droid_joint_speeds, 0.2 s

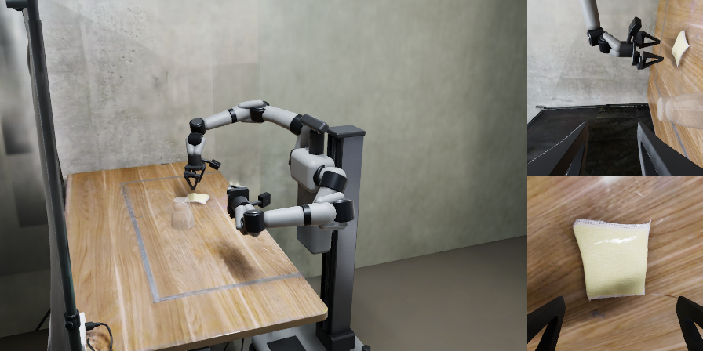R joints -99 58 -91 -74 -3 -56 -67, 453 -295 85, 0 -1 -100, 47 88 0, 89. L joints 56 125 78 -96 10 -78 16, 428 150 208, 0 -100 7, -1 -7 -100, 40. Torso joints 515. Base. Camera 890 1671 849, -33 -88 -34, -93 36 0

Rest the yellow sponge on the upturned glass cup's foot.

[0.03, 0.01, -0.02, -0.03, -0.06, 0.02, 0.06, 0.00, 0.00, 0.00, 0.00, 0.00, 0.00, 0.00, 0.00, 0.55, 0.000, 0.000, 0.000, 0.00]
